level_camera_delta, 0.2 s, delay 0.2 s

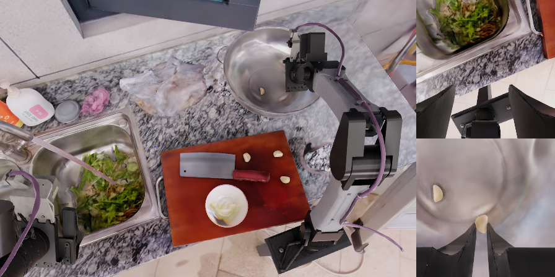R 262 780 518, -4 82 57, 100 -1 9, 12. L -285 587 49, 4 82 58, 100 1 -8, 64. Camera 859, 0 92 39, 100 0 0

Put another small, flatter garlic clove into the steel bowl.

R487551521498496501488 L500500500500500500500
